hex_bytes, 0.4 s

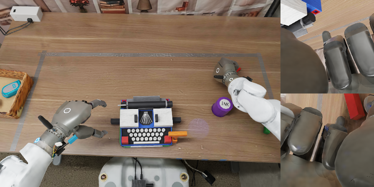R 393 760 468, 76 49 42, 49 0 -87, 37, tips -65 -140 231, -61 -186 232, -30 -138 134, -6 -138 134, 8 -149 123. L -136 642 213, 31 94 14, -10 -11 99, 78, tips -78 121 222, -78 215 222, -35 150 122, -17 156 123, 5 158 114. Camera 778, -1 90 44, 100 1 0

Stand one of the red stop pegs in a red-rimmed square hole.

7A47FF8347EC7E8802D2985277E7D98318897DC800800800800800800800800800800800800800800800257800800800800800800800800800800800800800800800
